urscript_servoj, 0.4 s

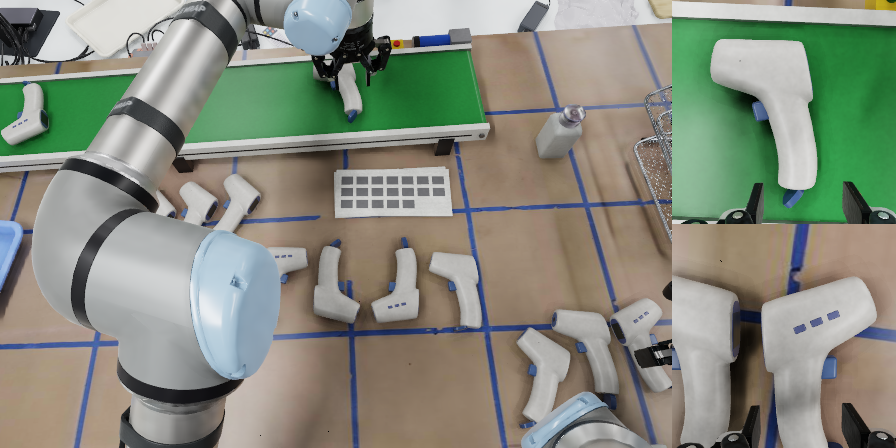R joints 34 -108 152 -135 -89 -65, 251 -505 52, -1 1 -100, 15 -99 -1, 59. L joints -109 -144 -38 -85 91 -23, 764 -27 161, 5 -1 -100, 6 -100 1, 56. Camera 178 -13 815, 40 4 -91, -3 -100 -5
servoj([0.5925, -1.8795, 2.6537, -2.3578, -1.5542, -1.1322]) # right
rq_move(83) # right
servoj([-1.9010, -2.5182, -0.6614, -1.4799, 1.5815, -0.3954]) # left
rq_move(91) # left

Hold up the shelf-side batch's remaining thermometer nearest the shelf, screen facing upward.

servoj([0.5950, -1.8447, 2.6673, -2.4067, -1.5542, -1.1295]) # right
rq_move(85) # right
rq_move(92) # left
